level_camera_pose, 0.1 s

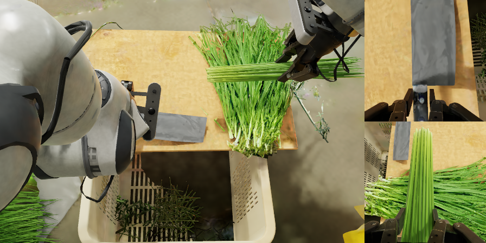R 248 699 509, -42 91 -1, -2 0 100, 45. L -121 802 445, 5 92 38, -11 38 -92, 29. Camera 863, 1 88 47, 100 -2 0
R562675377458591499498500600045 L470700361505592538489538408029

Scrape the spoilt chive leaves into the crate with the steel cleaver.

R560675377457590499499500600005 L465701375503593536491536407000
